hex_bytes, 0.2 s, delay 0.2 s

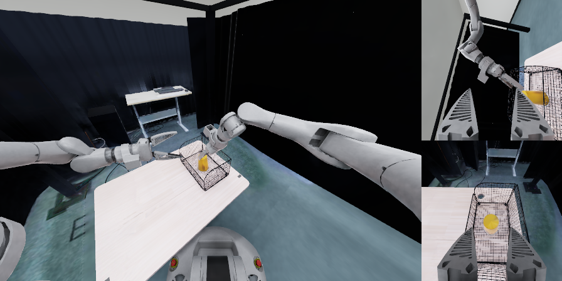R -28 519 524, -33 86 39, 77 0 63, 99. L -168 370 436, 92 10 37, -3 98 -18, 119. Base. Camera 694, 0 62 79, 100 0 0

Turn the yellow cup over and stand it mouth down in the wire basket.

done
